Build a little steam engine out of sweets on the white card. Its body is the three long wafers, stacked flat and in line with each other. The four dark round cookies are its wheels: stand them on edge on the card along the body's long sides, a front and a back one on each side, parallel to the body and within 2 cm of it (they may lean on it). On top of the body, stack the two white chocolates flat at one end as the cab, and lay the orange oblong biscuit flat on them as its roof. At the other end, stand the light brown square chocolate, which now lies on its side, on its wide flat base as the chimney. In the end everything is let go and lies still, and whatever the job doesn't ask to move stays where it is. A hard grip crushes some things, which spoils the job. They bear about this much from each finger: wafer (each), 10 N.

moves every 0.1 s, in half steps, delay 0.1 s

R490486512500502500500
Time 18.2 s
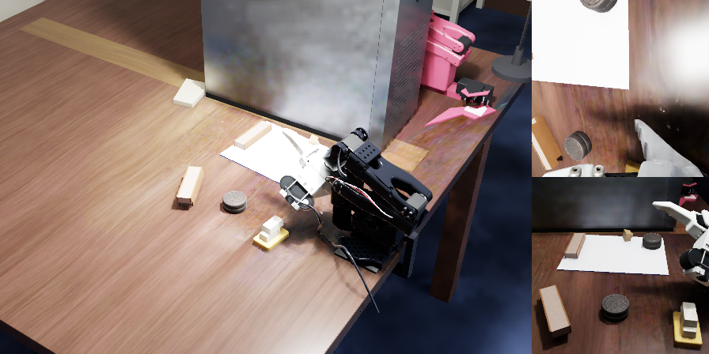C538 R519705493469588536567547443118

R477470526502506502500
R477470540494518498494
R479478548488530494494
R487486550486534494476
R493492548486534494479
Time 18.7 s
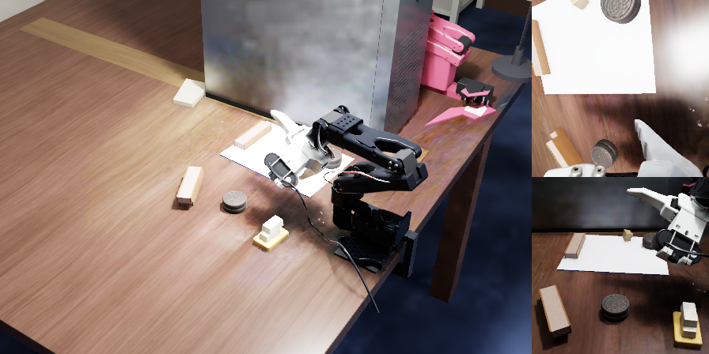C538 R514700501477591535561541432111

R499494544486536494463
R501496542486536496474
R505498542486536496465
R507498542488534496477
R509498540488534496478
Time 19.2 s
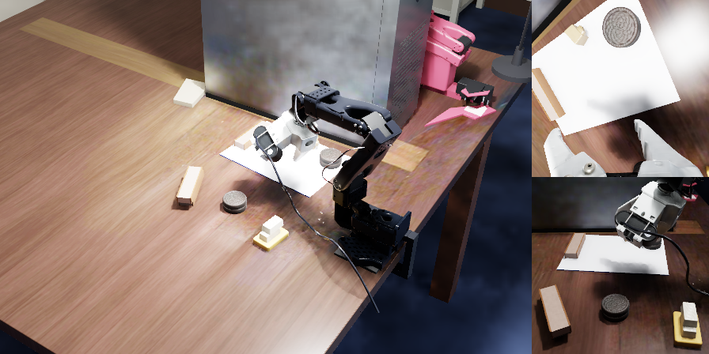C538 R514699513491595529538530412061

R511500540486536496488
R513500540488536496493
R515502540488536496500
R519502540488536496500
R521502540490536496500
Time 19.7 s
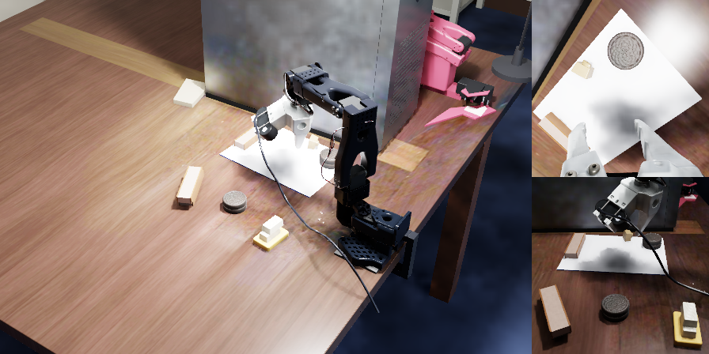C538 R517699523503598518510518402045

R521504536490534498500
R519504534492530498500
R515504526494522498500
R514506518498514500500
R512506516498512500500
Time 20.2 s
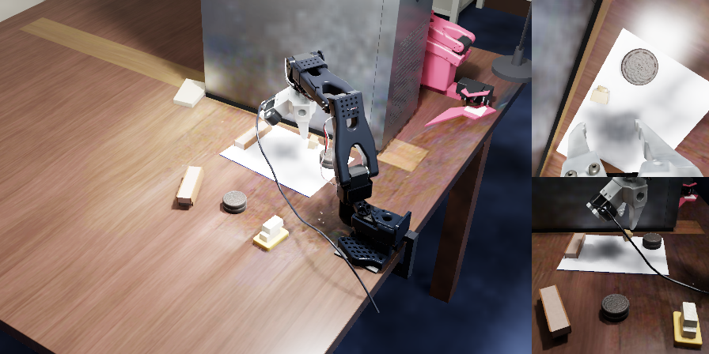C538 R521701531509599509486510401045

R510504514500510500500
R510504512500508500500
R510504512500508500500
R508504512500510500500
R508502512500510500500
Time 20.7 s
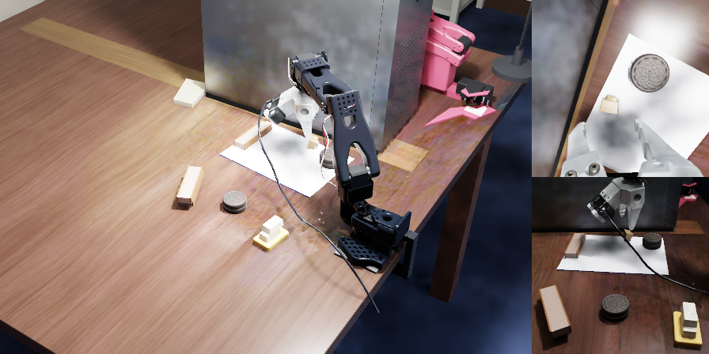C538 R523703534510599507480509402045

R508500508502506500500
R504498504
R502496502
R502496502
R500496502
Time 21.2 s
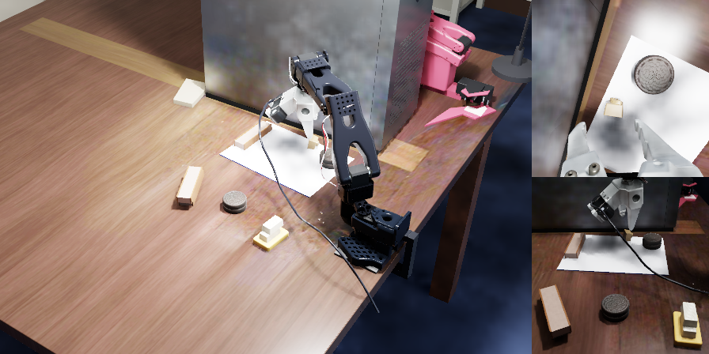C538 R524704535511599506477508403045

R502496502
R500496502
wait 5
R502512502496496498500
R502524504492492498500
R502524502492492498500
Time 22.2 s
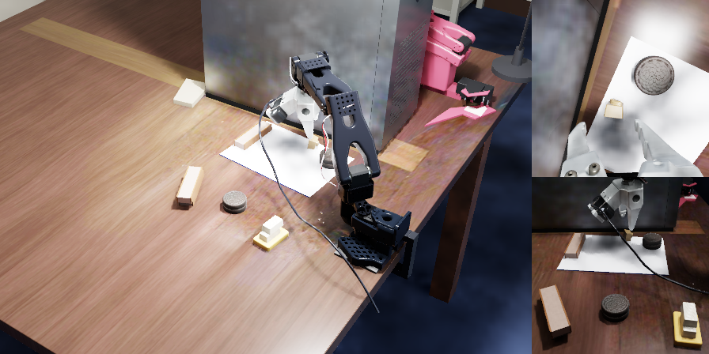C538 R524705535511599505477508403045

R502522500492496498500
R500518502494500498500
R502516502
R502516500494500498500
R502516500492500498500
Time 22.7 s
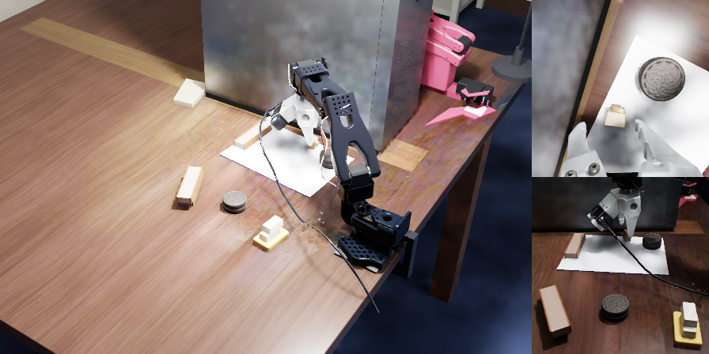C538 R525709536512599502479505402045

R504516498492500498500
R504514498
R502508500496500500495
R500504500498498500495
R502504498498498500489
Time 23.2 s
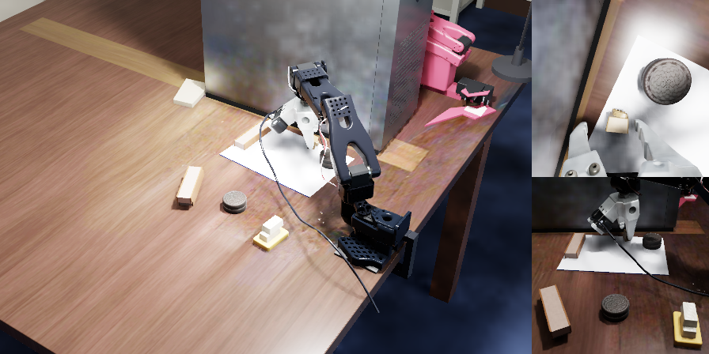C538 R525711537513599499478502403043

R500504498498498500489
R500502498498498500489
R500502498498498500489
R500502500500500500489
R500500500500500500489
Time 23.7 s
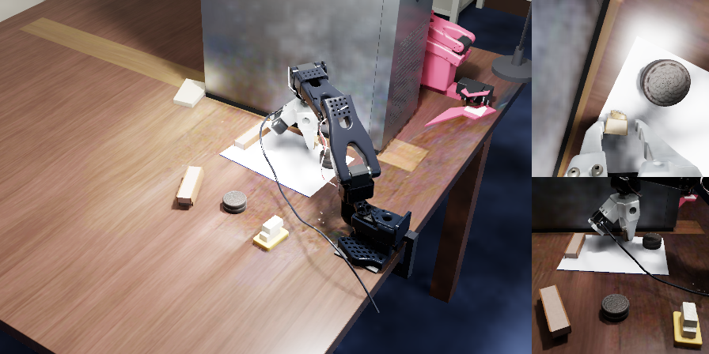C538 R525711536513599498478501402027

R500500500500500500489
R500500500500500500489
R500500500500500500489
R500500500500500500495
R500500500500500500495
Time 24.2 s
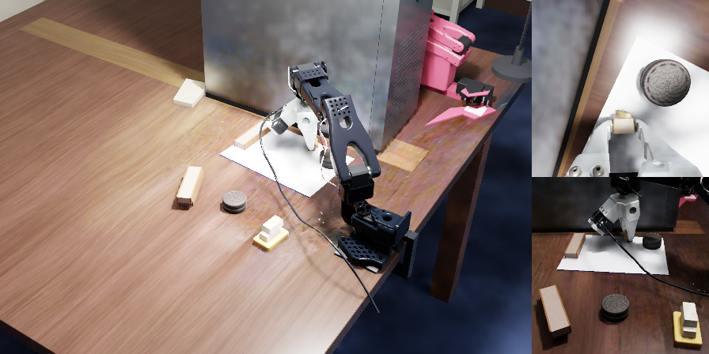C538 R525711536513599498478501402021

R500502500500500500495
R500500500500500500505
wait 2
R494490500506510502500
R490478502512518502500
R490476502514526504500
R492480502512530504500
